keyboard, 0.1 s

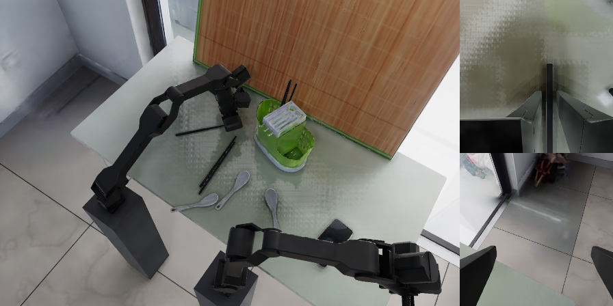R 443 932 182, 73 67 -13, -18 0 -98, 86. L 5 1167 838, 16 98 -7, 24 -11 -97, 13. Camera 1183, 0 86 52, 100 0 0

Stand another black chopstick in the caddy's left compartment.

L> f1 x13
